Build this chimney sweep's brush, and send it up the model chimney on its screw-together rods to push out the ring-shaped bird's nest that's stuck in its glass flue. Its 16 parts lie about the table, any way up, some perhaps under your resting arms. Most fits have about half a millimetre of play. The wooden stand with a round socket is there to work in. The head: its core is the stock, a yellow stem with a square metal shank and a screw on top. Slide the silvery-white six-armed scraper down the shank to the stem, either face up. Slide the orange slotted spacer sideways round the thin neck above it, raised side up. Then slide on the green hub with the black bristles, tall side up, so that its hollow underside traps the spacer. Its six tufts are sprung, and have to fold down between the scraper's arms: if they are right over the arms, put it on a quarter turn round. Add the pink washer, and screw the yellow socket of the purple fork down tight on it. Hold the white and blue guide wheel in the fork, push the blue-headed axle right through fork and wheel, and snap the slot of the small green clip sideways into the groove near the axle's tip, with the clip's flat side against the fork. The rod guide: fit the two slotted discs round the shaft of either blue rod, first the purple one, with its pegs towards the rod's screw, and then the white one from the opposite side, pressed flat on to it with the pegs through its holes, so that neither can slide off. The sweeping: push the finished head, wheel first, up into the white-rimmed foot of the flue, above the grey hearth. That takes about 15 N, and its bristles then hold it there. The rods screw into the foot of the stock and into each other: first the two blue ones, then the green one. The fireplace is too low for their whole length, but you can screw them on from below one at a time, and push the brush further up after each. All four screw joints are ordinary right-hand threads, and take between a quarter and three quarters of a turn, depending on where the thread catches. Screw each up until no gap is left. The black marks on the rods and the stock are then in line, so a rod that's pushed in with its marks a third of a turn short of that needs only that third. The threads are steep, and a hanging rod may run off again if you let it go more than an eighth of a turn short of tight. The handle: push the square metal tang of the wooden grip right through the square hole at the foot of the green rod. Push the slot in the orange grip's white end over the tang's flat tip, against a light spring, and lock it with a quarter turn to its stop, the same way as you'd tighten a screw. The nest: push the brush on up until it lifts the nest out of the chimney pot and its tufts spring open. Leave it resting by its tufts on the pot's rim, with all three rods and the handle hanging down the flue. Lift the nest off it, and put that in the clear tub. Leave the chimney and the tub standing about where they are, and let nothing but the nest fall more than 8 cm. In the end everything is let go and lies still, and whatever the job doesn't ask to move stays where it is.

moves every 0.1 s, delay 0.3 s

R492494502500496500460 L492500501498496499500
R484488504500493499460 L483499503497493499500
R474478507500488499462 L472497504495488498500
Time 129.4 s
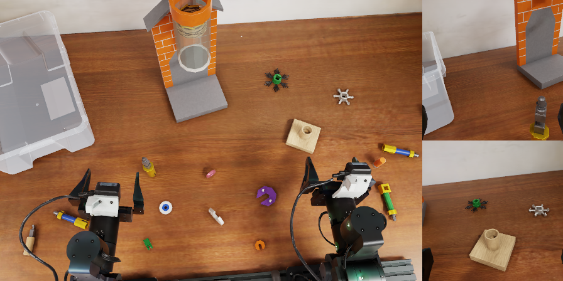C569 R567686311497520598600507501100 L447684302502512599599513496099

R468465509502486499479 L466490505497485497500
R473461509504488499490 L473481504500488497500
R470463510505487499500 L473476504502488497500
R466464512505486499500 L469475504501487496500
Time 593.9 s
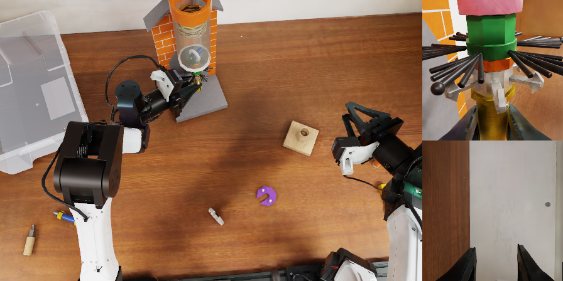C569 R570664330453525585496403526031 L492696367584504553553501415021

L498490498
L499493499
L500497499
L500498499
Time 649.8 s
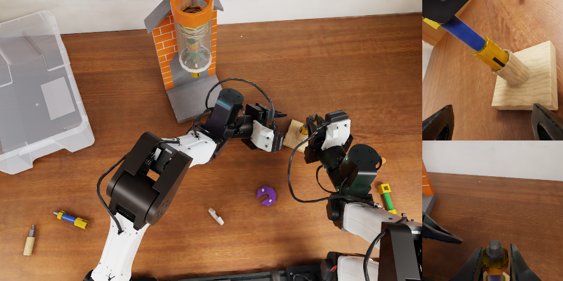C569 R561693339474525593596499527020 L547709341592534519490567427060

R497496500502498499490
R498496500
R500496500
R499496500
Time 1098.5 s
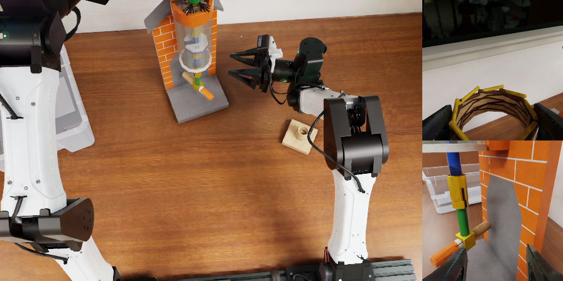C569 R512688375401501513513499599045 L455607376532526591595495468061

L467506490498492503500
L466509491497492503500
L459515492496491503500
L468509492498493503500
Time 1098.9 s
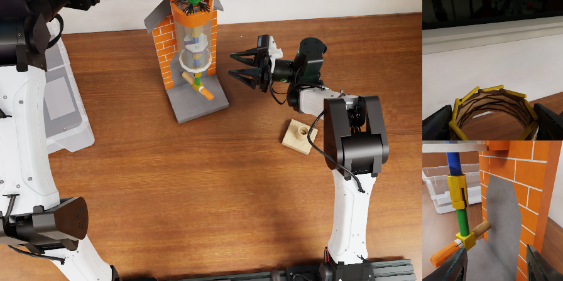C569 R512688375401501513513499599045 L445613376523533591597494477061

L471514495497493503500
L472515498498493503500
L466521501497492503500
L472516499498494503500
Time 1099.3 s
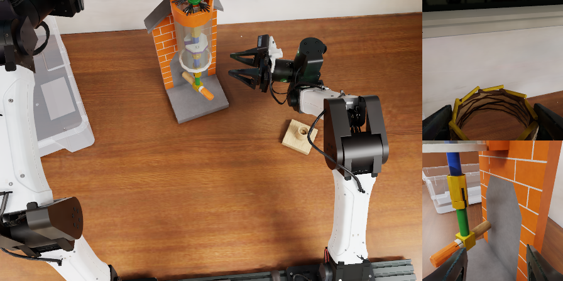C569 R512688375401501513513499599045 L435619376516538591599494485061

L471520501497494503500
L470528504496494502500
L465536506495493502500
L471533504495494502500
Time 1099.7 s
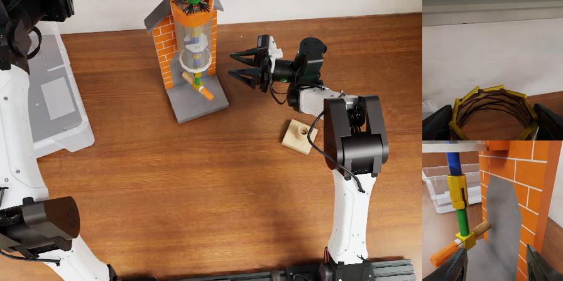C569 R512688375401501513513499599045 L428624377510541591599495491061

L472537504494494501500
L470539504494494501500
L464544504493493501500
L471538502494494501500
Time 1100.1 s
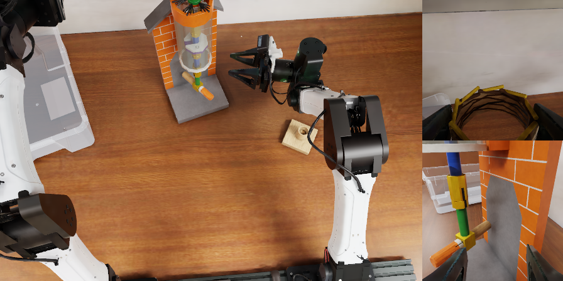C569 R512688375401501513513499599045 L420632379505543590600496497061

L471539501493494501500
L470539499494494502500
L465543499494493502500
L472539498494494501500
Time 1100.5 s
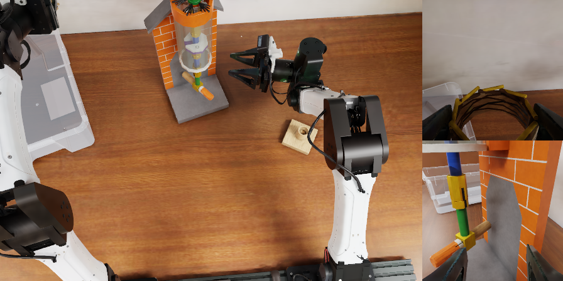C569 R512688375401501513513499599045 L413640380500547588600496502061

L472541496493494501500
L471540495493494501500
L466545493493493501500
L472538494494494500500
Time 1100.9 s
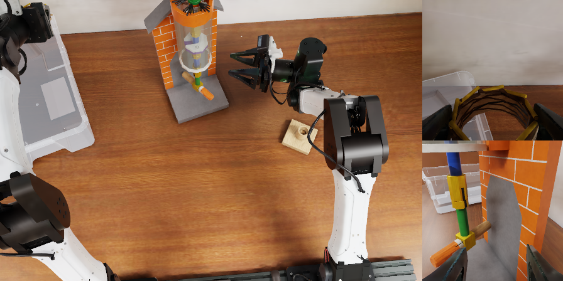C569 R512688375401501513513499599045 L405649380495550586600497508061

L473541492493494500500
L472541491494494501500
L468546489493494501500
L473540489493495500500
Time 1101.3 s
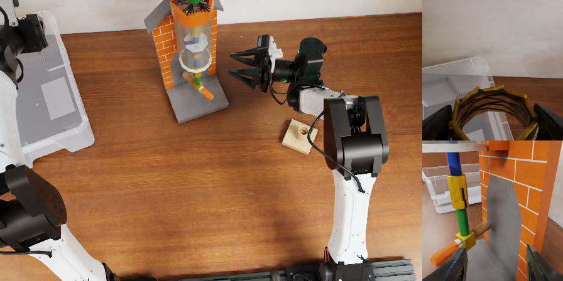C569 R512688375401501513513499599045 L398658380491554584599497513061

L474542488493495500500
L474541487494494500500
L471546484493494500500
L476540486493495500500
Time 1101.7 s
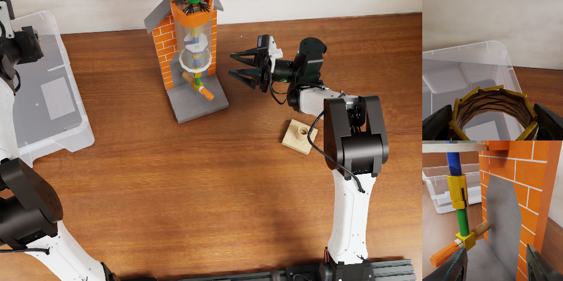C569 R512688375401501513513499599045 L391667378487558581598497518061

L477543486493495500500
L478544488494495501500
L476551486493494500500
L480544486493495499500
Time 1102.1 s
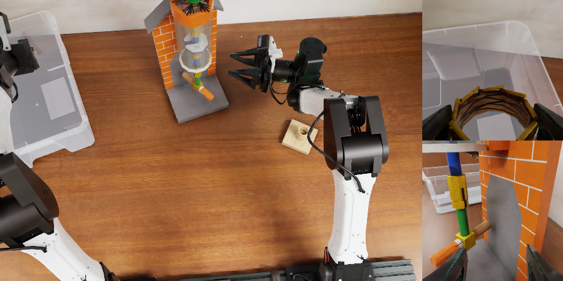C569 R512688375401501513513499599045 L384676375483561578597498523061

L484545491494496499500
L486545497497497500500
L487549499496498500500
L490545494494498499500
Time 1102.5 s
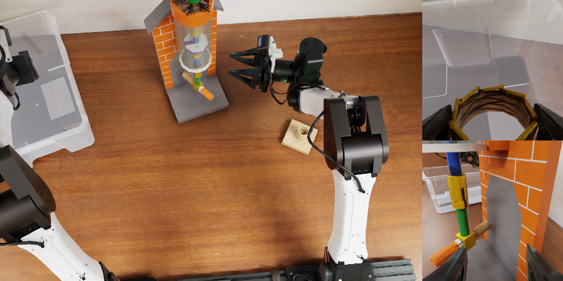C569 R512688375401501513513499599045 L379687374480564575596498527061

L491539494495498499500
L491530496
L492529497
L493531496497498500500
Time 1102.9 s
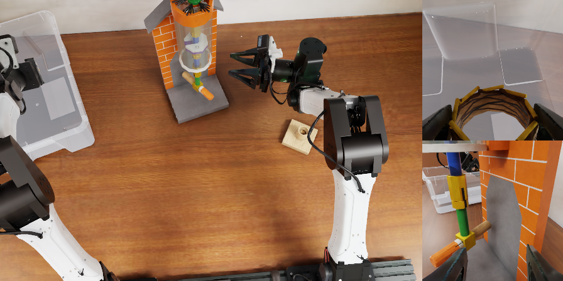C569 R512688375401501513513499599045 L377697376480565573596499528061

L493527495497499500500
L494523494
L495521495
L495520495
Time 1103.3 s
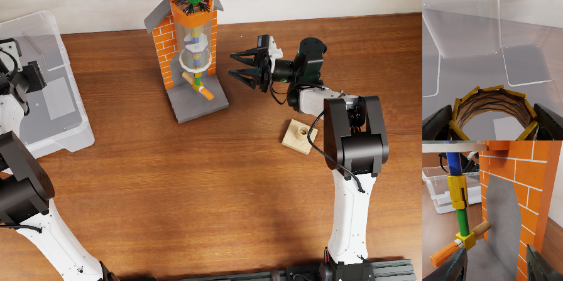C569 R512688375401501513513499599045 L376703378479564574596499528061

L495520495
L495520495
L495517496
L495514495
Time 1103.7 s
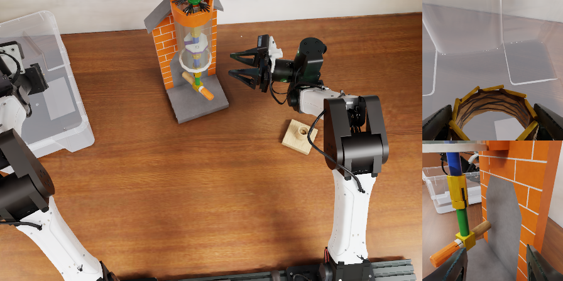C569 R512688375401501513513499599045 L376706379479565573596499528061

L495510495
L495507495
L495507495
L495507495
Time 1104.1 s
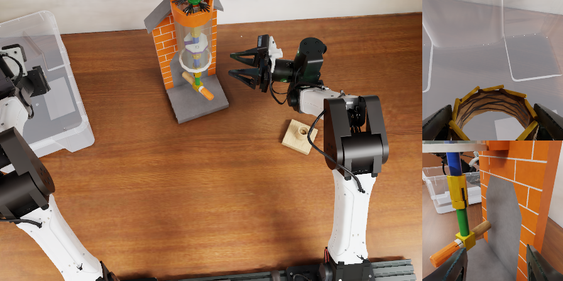C569 R512688375401501513513499599045 L376709379479566573596499528061

L495507495
L495507495
L495507495
L496508495
L496508495
L496508494
L496508494
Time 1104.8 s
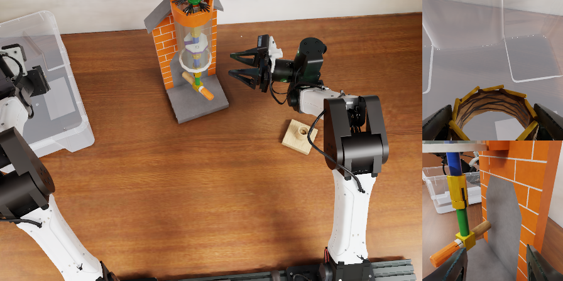C569 R512688375401501513513499599045 L376709379479565573596499528061

L496508494
L496508494498499500526
L496508494498499500526
L496508494498499500513
L496508494
L496508494
L496508495
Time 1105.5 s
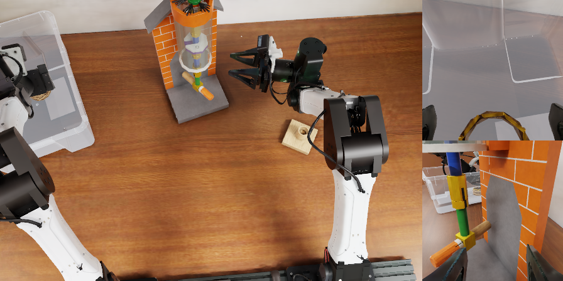C569 R512688375401501513513499599045 L376709379479565573596499528086

L497508495
L497507495
L497507495
L497507495
L497507495
L497507495
L497507495
L497506495
L498506496
L500505497
L501505498
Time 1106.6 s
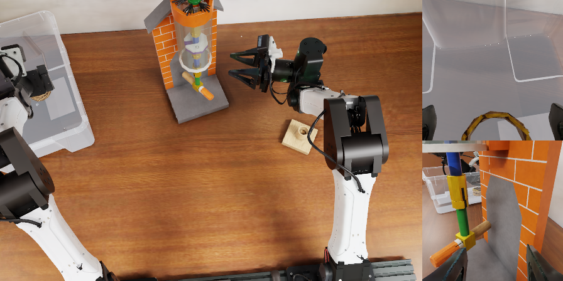C569 R512688375401501513513499599045 L375710379479565573596499529086

L501504498
L501504498
L501504498
L502504498
L501504498
L501503498
L501502499
L501502499
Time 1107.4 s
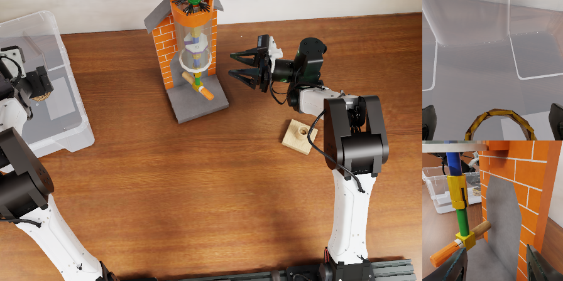C569 R512688375401501513513499599045 L374710378478566572596500529086

L501502499
L501502499
L501502499
L501502499
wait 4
L501488496
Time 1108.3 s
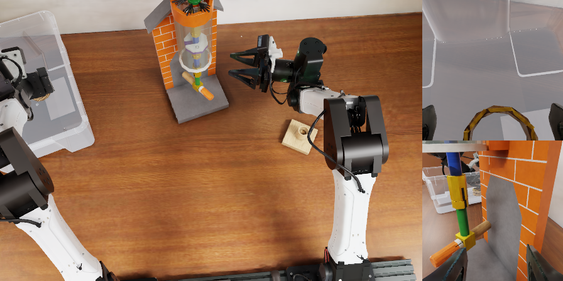C569 R512688375401501513513499599045 L375711378479566572596499529086

L503477492
L504457486
L504432484503500502500
L500426492507500504500
L499416493509500505500
L502420488507500503500
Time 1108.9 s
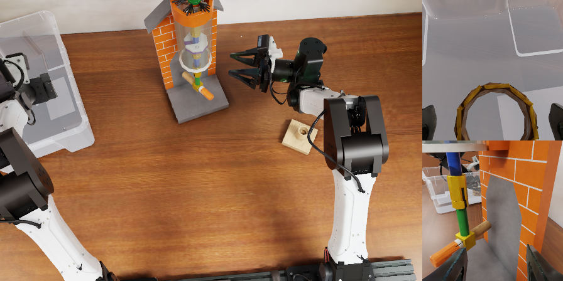C569 R512688375401501513513499599045 L377713373481572567596498529086

L503416484506500503500
L499424492508500505500
L499415494510501506500
L502413490509501505500
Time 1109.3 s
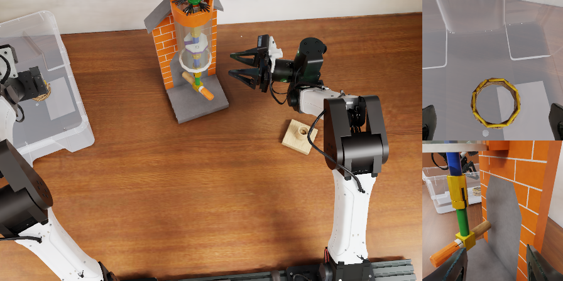C569 R512688375401501513513499599045 L378699368481573566595498530086

L502425493509501505500
L502418492511501505500
L505422489510501504500
L507422486509501504500
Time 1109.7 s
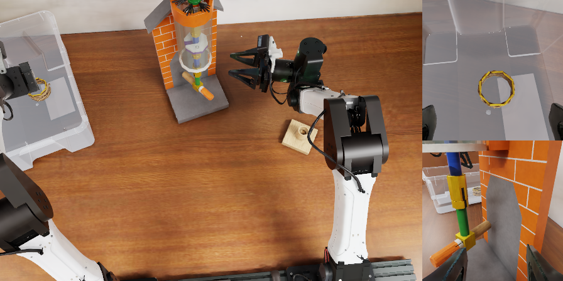C569 R512688375401501513513499599045 L378686363480573565595499531086

L507425488510502505500
L507430490511502505500
L506443494510502504500
L505453497509502503500
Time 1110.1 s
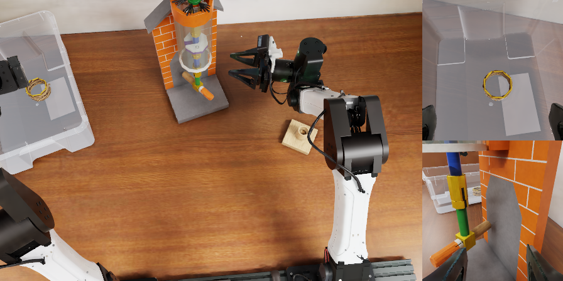C569 R512688375401501513513499599045 L379675358479573565595499531086

L505460500508502503500
L505461500508502503500
L504461500508502503500
L504461500508502503500
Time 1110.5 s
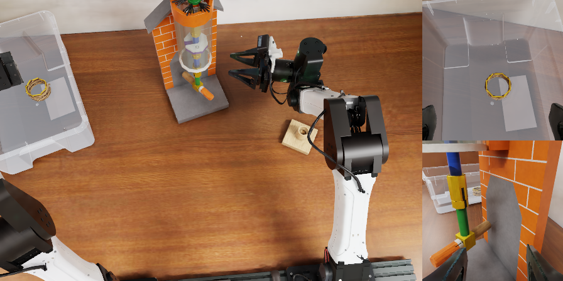C569 R512688375401501513513499599045 L380668357478572566595500531086

L504460500508502503500
L504460500508502503500
L504461500509502503500
L504462500508502503500
L505463500508502503500
L504462500508502503500
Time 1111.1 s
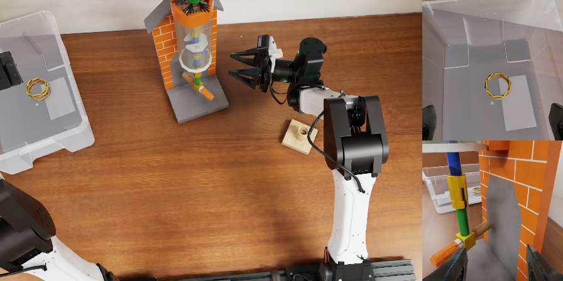C569 R512688375401501513513499599045 L380668357478572566595500531086

L505462500508502503500
L505462500508502503500
L504462500508502503500
L505462500508502503500
L505462500508502503500
L505462500508502503500
L504462500508502503500
L500500500500500500500
L500500500
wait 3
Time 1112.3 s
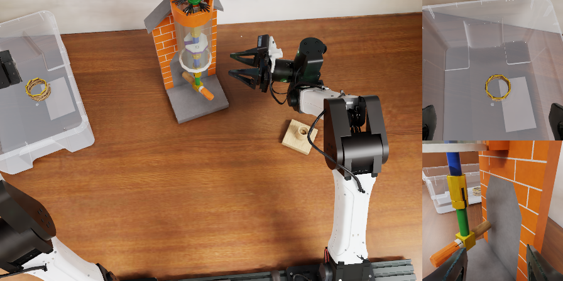C569 R512688375401501513513499599045 L380667357478571567595500531086

hold
hold
hold
L499499501
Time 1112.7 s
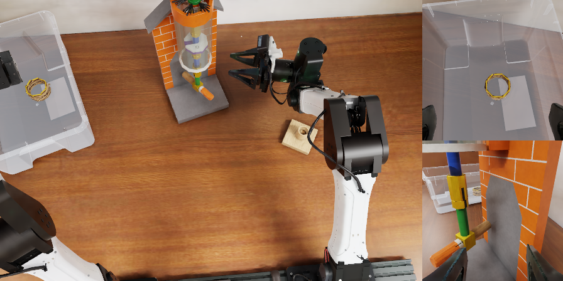C569 R512688375401501513513499599045 L380667356478572566595500531086

L499499501
L499499501
L499499501
L499499501
L499499501
L499499501
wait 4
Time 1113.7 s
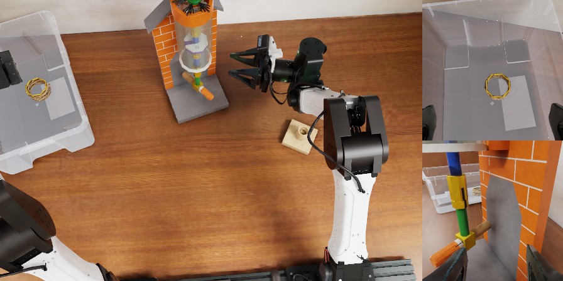C569 R512688375401501513513499599045 L380667356478572566595500531086

done
